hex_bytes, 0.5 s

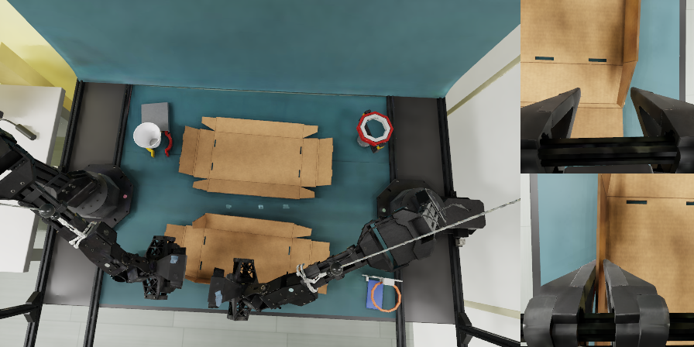R -91 982 -74, -57 82 5, 10 0 100, 3. L -212 943 -28, 45 89 -7, -7 -5 -100, 50. Camera 1026, 0 97 24, 100 0 0

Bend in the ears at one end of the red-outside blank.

80080180080D7FF809FFF74B78B9A682482283537D
